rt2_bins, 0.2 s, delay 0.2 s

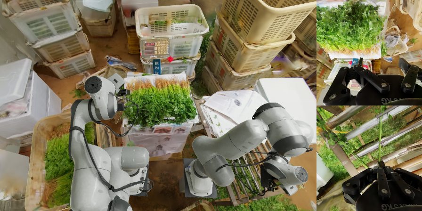R -56 -654 20, 0 0 -100, 97 -25 0, 2. L 348 280 441, 47 -2 -88, -1 100 -3, 88. Camera -183 29 1231, 50 2 -87, 2 -100 -2

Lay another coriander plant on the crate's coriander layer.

0 128 128 131 128 128 128 255 128 128 128 128 128 128 0
